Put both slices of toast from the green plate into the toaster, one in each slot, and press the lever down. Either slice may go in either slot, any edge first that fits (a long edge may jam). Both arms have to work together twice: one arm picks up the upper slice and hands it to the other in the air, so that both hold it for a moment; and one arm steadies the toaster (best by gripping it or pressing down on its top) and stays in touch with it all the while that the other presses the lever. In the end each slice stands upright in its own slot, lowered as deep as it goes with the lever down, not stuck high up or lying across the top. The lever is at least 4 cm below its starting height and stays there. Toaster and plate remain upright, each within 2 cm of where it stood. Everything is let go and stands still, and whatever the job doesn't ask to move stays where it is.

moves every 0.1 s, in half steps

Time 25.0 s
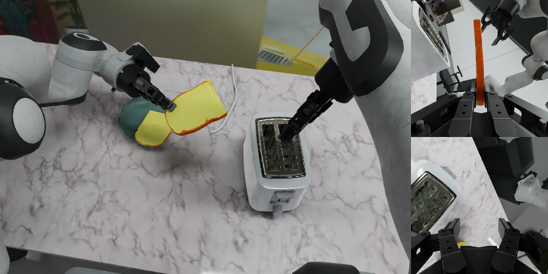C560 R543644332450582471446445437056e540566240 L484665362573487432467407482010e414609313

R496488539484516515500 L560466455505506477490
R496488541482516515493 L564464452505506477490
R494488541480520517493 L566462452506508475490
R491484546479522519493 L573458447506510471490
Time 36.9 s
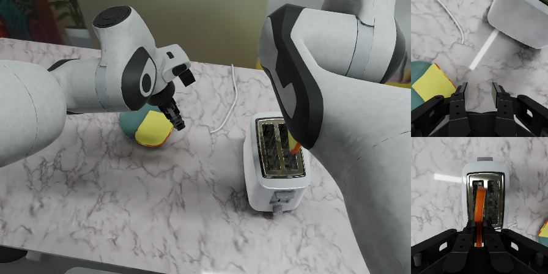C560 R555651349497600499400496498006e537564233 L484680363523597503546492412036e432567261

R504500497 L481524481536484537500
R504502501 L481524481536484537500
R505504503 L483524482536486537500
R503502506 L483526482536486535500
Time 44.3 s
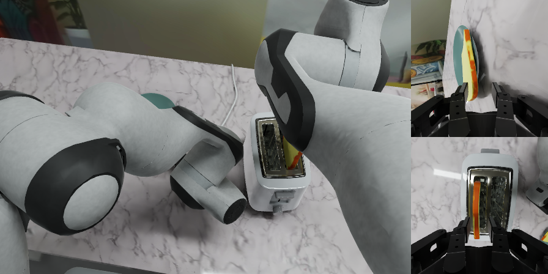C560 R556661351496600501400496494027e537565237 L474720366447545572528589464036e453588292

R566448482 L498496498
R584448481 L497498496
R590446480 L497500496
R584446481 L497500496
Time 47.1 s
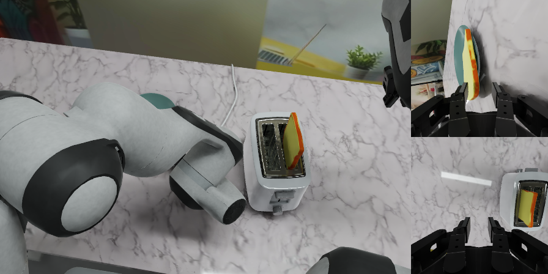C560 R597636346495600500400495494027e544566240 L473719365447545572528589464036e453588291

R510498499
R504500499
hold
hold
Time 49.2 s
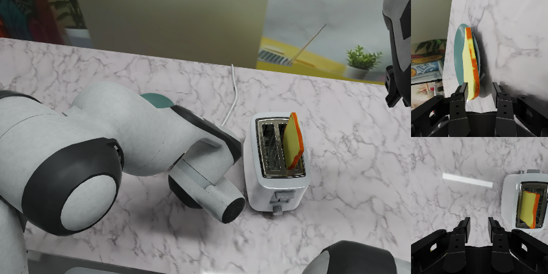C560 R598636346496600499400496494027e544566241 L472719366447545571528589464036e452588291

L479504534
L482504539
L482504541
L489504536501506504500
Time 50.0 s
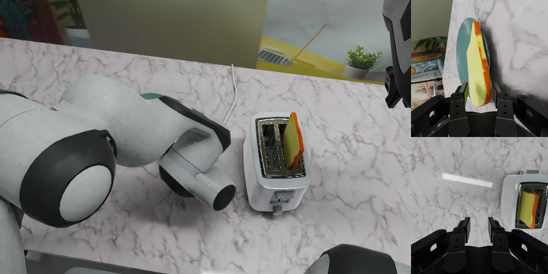C560 R598636345496600499400496494027e544566240 L467719372446546570529589464036e450588293

L506508511500506502500
L506508511
L506506511
L503504510500504502492
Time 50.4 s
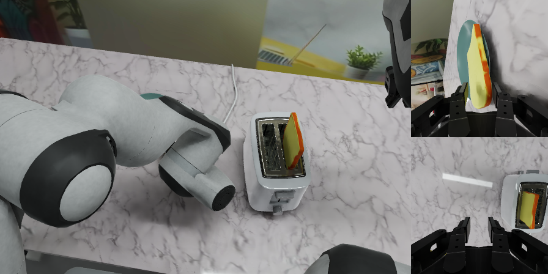C560 R598636345496600499400496494027e544566240 L467719373447545572528589464035e450588293

L505502505501502504492
L504496501505500505484
L506490501509500507491
L506484499514500510484
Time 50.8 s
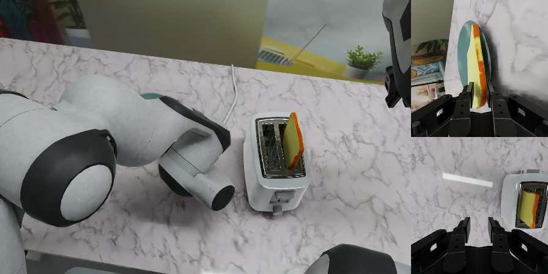C560 R598636345496600499400496494027e544566240 L467719373447544572527590465019e450588293

L506478499516500514492
L508470499520500513482
L510468497520500511487
L511456494515502508489
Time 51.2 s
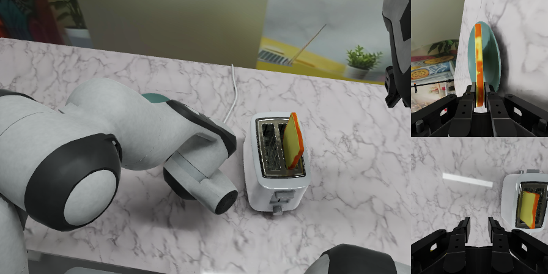C560 R598636345496600499400496494027e544566240 L467715373444537575521593470011e452588292

L507438495515500506490
L503404495513500504490
L501370494510498502490
L498386488509498503490
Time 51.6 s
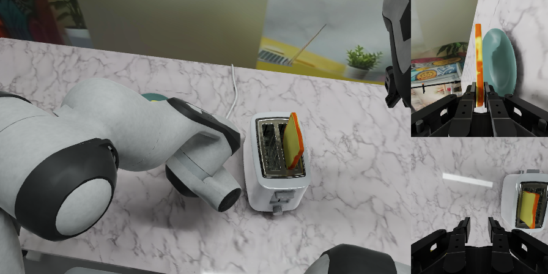C560 R598636345496600499400496494027e544566240 L469705376445532577519595474010e451585289

L493416479
L490456471
L489484467
L489496469
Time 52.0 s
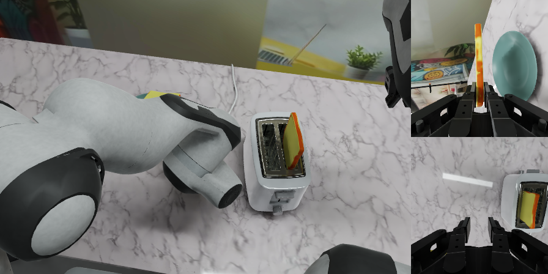C560 R598636345496600499400496494027e544566240 L469698376445530578518595476010e449581284

L492496473
L495492481
L498486488
L499486494
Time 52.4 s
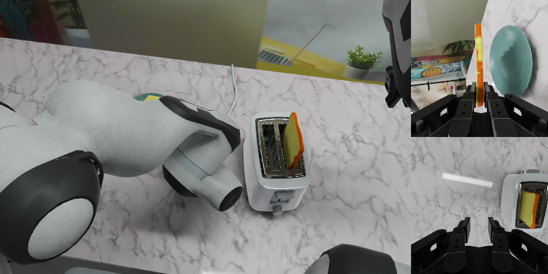C560 R598636345496600499400496494027e544566240 L468698373444531576519595475010e449580283

L499488496
L500494498
hold
hold
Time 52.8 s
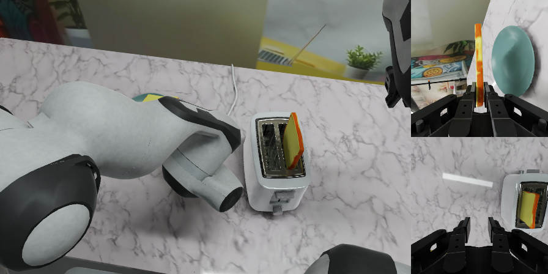C560 R598636345496600499400496494027e544566240 L468697373444531577519595476010e449579282

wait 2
L500504502
L500504502
L500504502
L500504502
L500504502
L500504502
L500504502
L500504502
L502504502
L503502504
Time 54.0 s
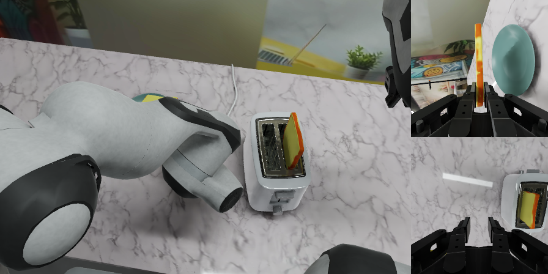C560 R598636345496600499400496494027e544566240 L468697372443531577519595476010e449579282

L503502504
L503500504
L503500504
L503500504
L523476494494510511490
L546454485489522524490
L565430476485530533490
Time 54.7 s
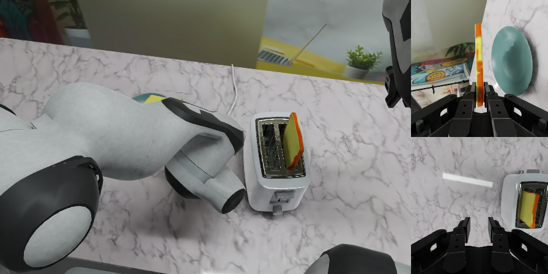C560 R598636345496600499400496494027e544566240 L471696372445530578511595471010e450579281

L576410466485534535490
L577396460485536537490
L570390455485536537490
L565392450483534537490
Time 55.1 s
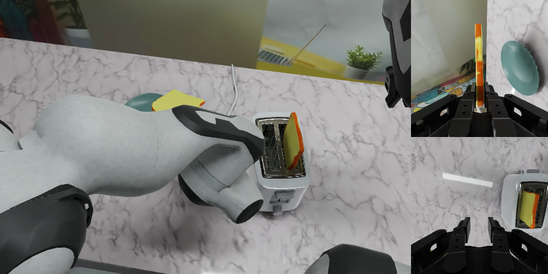C560 R598636345496600499400496494027e544566240 L486683369454527585486592463010e449575273

L563396446483534537490
L563404446481534535490
L565408446479536535490
L565412448479536535490
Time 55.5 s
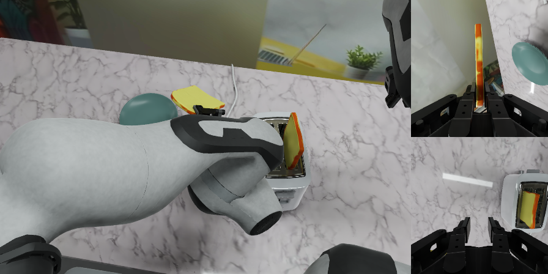C560 R598636345496600499400496494027e544566240 L498669363464527589462583460010e447570262

L565414448481536537490
L565420450481536537490
L567424449481536537490
L568432451481536535490
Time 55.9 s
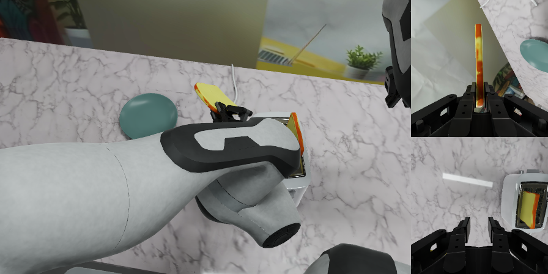C560 R598636345496600499400496494027e544566240 L509659358473529592442571461010e443567254

L570436455481536535490
L571444459481536535490
L569450459481536537490
L569462461481534537490
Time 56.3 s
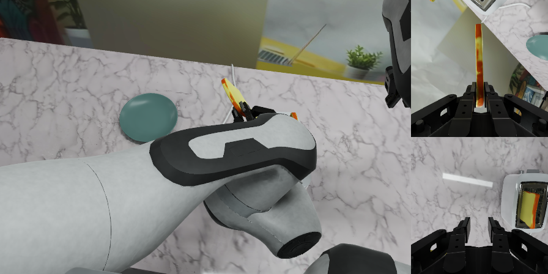C560 R598636345496600499400496494027e544566240 L522650351484534593421551468010e441566249

L567470462481534537490
L565484464481536535490
L564494466481536535490
L556508469481534535490
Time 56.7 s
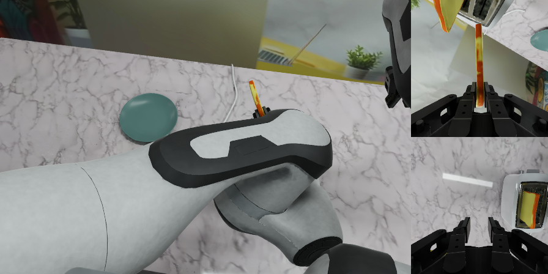C560 R598636345496600499400496494027e544566240 L532647346493541591408532478010e441566248

L548516473482530531490
L543522477486526526490
L536526484487522520490
L530528487488518516490
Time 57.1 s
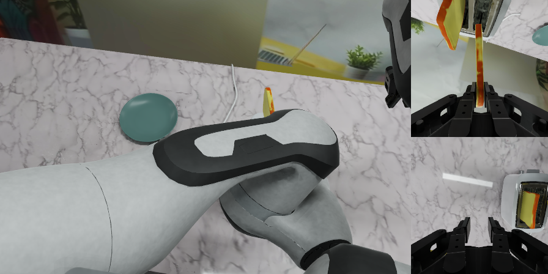C560 R598636345496600499400496494027e544566240 L538650343497546589402517488010e442566248

L525526490490516514490
L523522492492514511490
L521520493491512509490
L521518491491512509490
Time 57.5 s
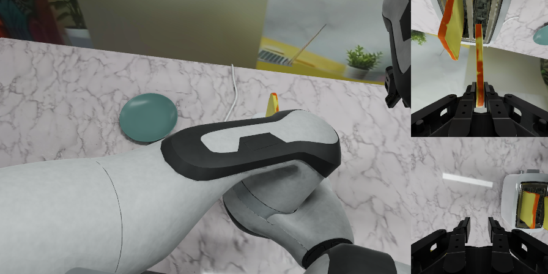C560 R598636345496600499400496494027e544566240 L540652342499548588401511493010e443566250

L521516491491512507490
L517512491493510505490
L513508494494506503490
L509506495496504501490
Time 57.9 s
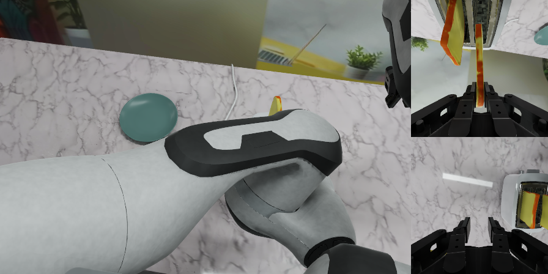C560 R598636345496600499400496494027e544566240 L542654342500550587400507496010e444567251

L510504497
L508504497
L508502497
L506502497
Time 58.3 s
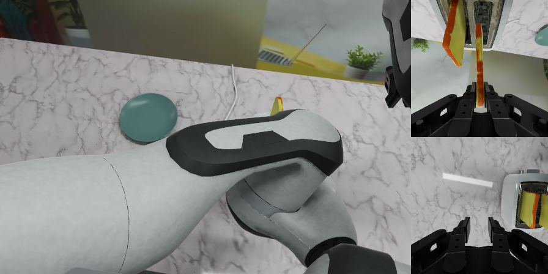C560 R598636345496600499400496494027e544566240 L542654341500550586400507496010e444567251

hold
hold
hold
hold
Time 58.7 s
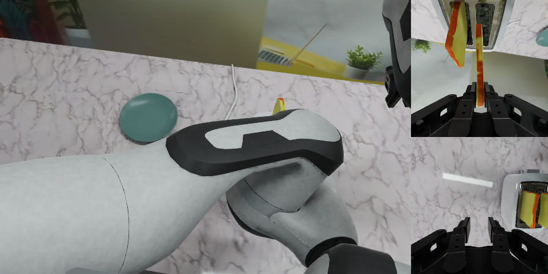C560 R598636345496600499400496494027e544566240 L543654341501551586400507497010e444567251

hold
hold
hold
hold
